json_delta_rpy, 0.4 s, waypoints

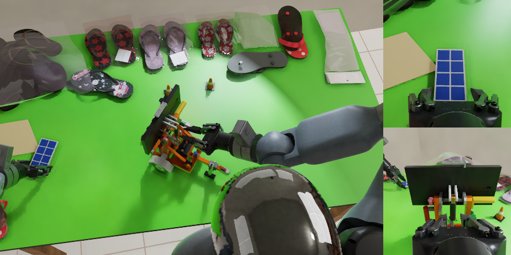R 442 35 183, 54 69 -48, 79 -62 0, 25. L 496 508 16, 46 -20 -86, -39 -92 0, 76. Camera -38 104 1206, 43 -8 -90, -18 -98 0

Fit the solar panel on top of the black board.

{"right": {"position": {"x": 0.1, "y": -0.2, "z": 0.0}, "grip": 0.25}, "left": {"position": {"x": 1.6, "y": 1.6, "z": -3.5}, "rotation": {"roll": 0.1, "pitch": 0.4, "yaw": -0.1}, "grip": 0.23}}
